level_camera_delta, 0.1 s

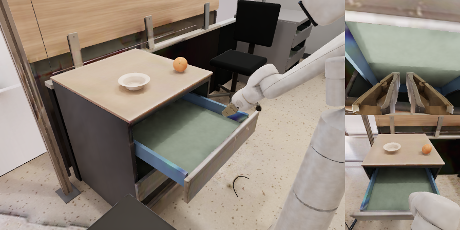R 248 592 904, -43 81 39, -59 8 -80, 10. Camera 1313, 0 56 83, 100 0 0

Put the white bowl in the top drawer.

R461460495524471489530
